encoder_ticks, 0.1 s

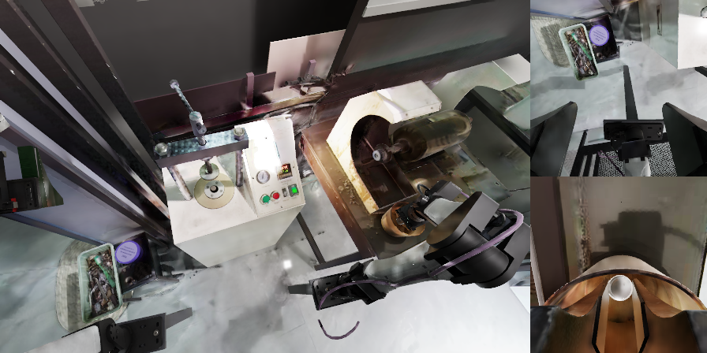R joints -58 100 44 -3 11 18, 165 -613 -10, 9 -52 -85, -98 -18 0, 24. L joints 12 86 109 -88 6 11, 270 356 311, 44 -1 -90, -1 -100 1, 87. Camera 52 -1 732, 43 -17 -89, -20 -98 10
1390,3190,2546,2009,2177,2258,24,2183,3025,3290,1046,2112,2170,87

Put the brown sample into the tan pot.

1390,3190,2545,2010,2177,2258,36,2183,3025,3290,1046,2112,2170,87
